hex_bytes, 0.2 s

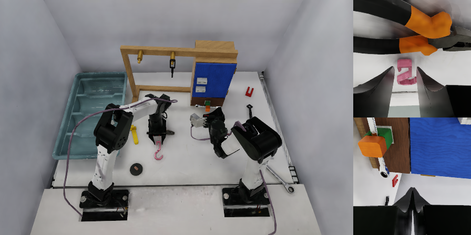R 220 830 570, -2 14 99, 0 -99 14, 0. L -82 923 434, 3 99 -15, 100 -2 4, 35. Camera 942, 1 85 53, 100 -1 0

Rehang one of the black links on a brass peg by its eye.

8E78887E57AA8389ADD537E27F672C8018128019BE
